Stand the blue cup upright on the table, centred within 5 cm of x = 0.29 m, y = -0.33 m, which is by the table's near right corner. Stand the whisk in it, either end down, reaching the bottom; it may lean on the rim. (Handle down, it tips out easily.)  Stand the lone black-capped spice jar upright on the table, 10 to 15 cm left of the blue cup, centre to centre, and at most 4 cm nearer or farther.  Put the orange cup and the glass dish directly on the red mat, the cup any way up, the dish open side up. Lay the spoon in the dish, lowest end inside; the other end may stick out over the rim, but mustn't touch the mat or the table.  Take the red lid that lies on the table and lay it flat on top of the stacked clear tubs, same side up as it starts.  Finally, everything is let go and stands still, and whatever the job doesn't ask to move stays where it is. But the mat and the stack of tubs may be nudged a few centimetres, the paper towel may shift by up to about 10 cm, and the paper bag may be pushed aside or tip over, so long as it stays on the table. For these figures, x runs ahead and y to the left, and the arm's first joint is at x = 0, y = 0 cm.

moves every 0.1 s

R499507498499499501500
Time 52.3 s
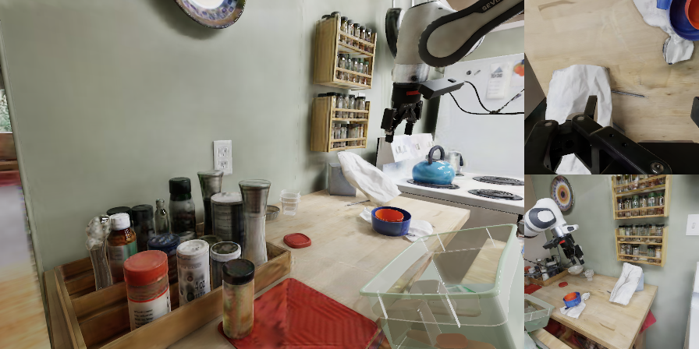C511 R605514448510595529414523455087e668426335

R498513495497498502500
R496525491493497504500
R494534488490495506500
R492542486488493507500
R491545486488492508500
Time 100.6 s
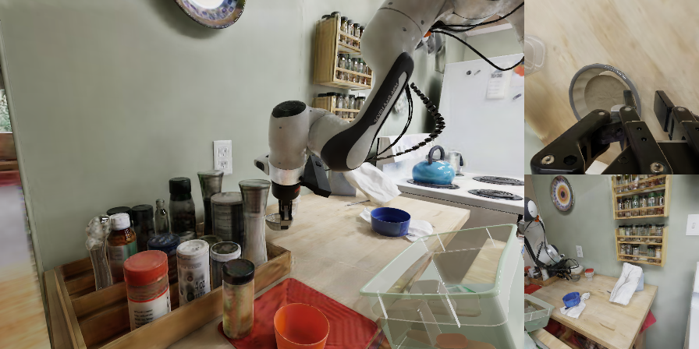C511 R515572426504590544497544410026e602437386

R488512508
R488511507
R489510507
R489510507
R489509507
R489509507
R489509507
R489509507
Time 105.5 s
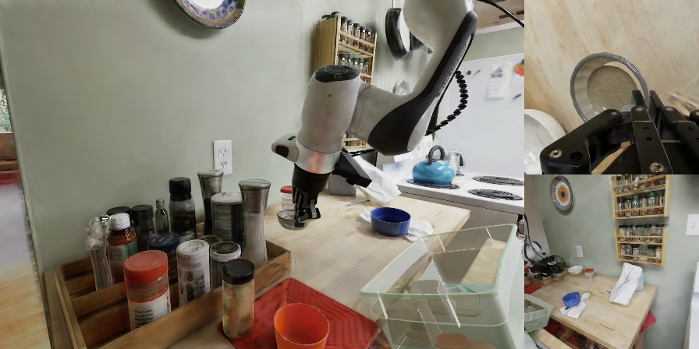C511 R521560396492590542516543411010e616426375

R524480468502496499490
R524480465502496500490
R523479462502495500490
R522480468502496499490
R520480464502495499490
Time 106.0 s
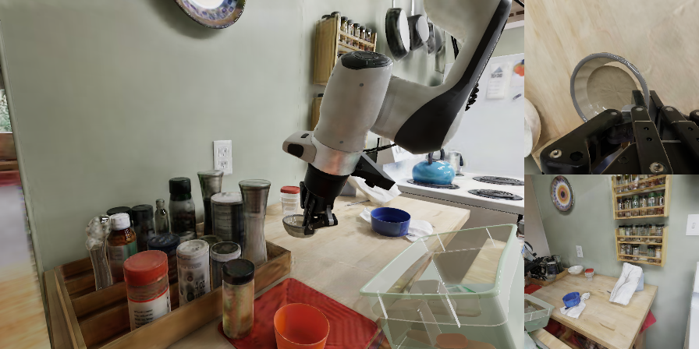C511 R524558381488591541523542412010e620424371

R519480462502495499490
R518480465503495499490
R516480463503495499490
R515480462504495499490
R514480465504496499490
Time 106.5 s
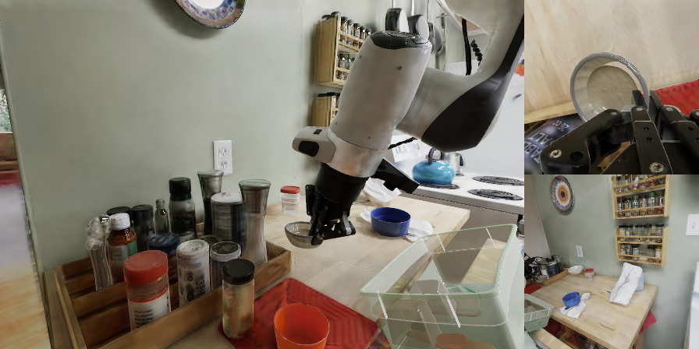C511 R524556365484591538531541414010e622423367

R511482463504496499490
R508483462504496499490
R506485465504496499490
R504493464504495498490
R503502464504495498490
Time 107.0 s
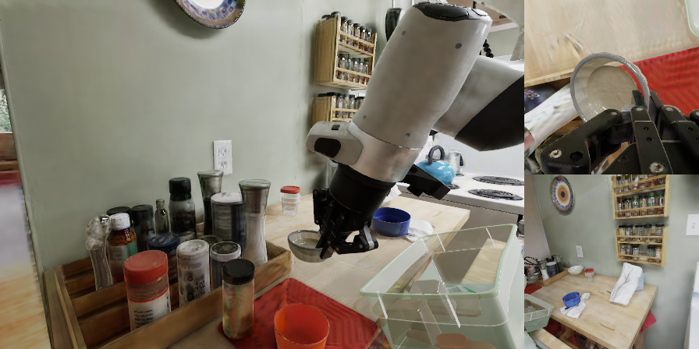C511 R524555349480591537537542417010e621423364

R502507467504495498490
R501517475504495498490
R500521483504495499490
R499522490504496499490
R499519496504497500490
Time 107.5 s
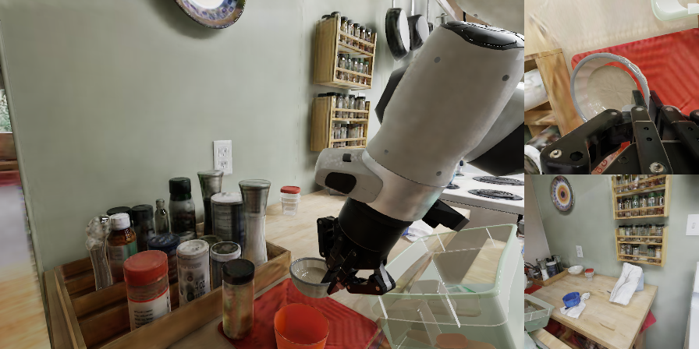C511 R524564340479591536544542420010e613427363

R498515499503498500490
R498510502503498501490
R498506503503498501490
R498502504503499501490
R499497503503499501490
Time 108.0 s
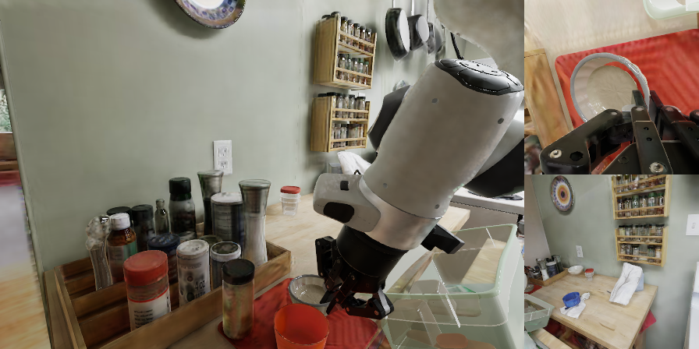C511 R524571340479591535545541421010e607430364

R498496504504499502490
R498497504504499502490
R499498505504499502490
R499498505503500501490
R499496504503500501490
